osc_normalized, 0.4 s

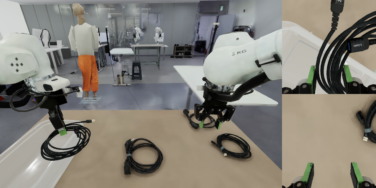R 457 -311 155, -1 0 -100, -8 -100 0, 55. L 434 279 154, -6 -15 -99, -84 -52 13, 39. Camera 25 -32 507, 90 0 -43, 0 -100 0

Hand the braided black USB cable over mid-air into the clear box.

[0.068, -0.335, -0.120, -0.006, -0.005, 0.120, -0.33, -0.065, 0.199, -0.003, 0.011, -0.012, -0.123, 1.00]
